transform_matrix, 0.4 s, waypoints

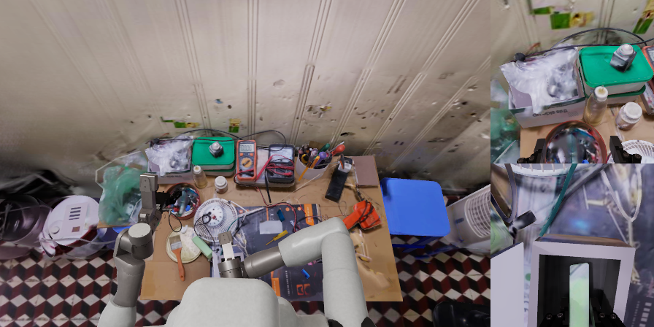R 205 13 45, 12 2 -99, 15 -99 0, 22. L 472 223 273, 81 -15 -56, -16 -99 2, 70. Camera 55 -35 1292, 44 -2 -90, -6 -100 -1
right matrix: 0.982 0.149 0.119 0.205 0.148 -0.989 0.019 0.013 0.121 -0.001 -0.993 0.045; gripper: 0.022
left matrix: 0.558 -0.164 0.813 0.472 -0.075 -0.986 -0.148 0.223 0.826 0.022 -0.563 0.273; gripper: 0.070

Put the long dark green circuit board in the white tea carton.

right matrix: 0.982 0.151 0.117 0.204 0.150 -0.988 0.021 0.013 0.119 -0.003 -0.993 0.044; gripper: 0.035
